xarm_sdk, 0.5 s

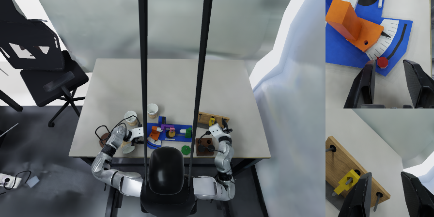R 331 -260 194, 98 2 -18, 14 -71 69, 31. L 270 134 69, 9 -64 -77, -99 -10 -3, 32. Camera -117 3 1061, 51 3 -86, 3 -100 -2
right.set_servo_cartesian([330.7, -260.3, 193.7, 104.4, -44.8, 81.1])
right.set_gripper_position(318)
left.set_servo_cartesian([270.2, 134.4, 68.8, -177.9, -39.9, -85.5])
left.set_gripper_position(335)

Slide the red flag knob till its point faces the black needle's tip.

right.set_servo_cartesian([330.7, -260.5, 193.7, 104.4, -44.7, 81.0])
right.set_gripper_position(327)
left.set_servo_cartesian([280.7, 146.9, 62.3, -180.5, -35.2, -87.3])
left.set_gripper_position(327)
